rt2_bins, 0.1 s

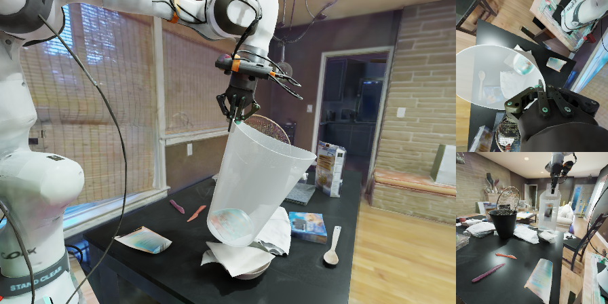R 455 -168 465, -9 21 -97, -51 83 23, 6. Camera -18 -613 530, 70 68 -21, 70 -71 2

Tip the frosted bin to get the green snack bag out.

0 130 135 129 130 129 124 254
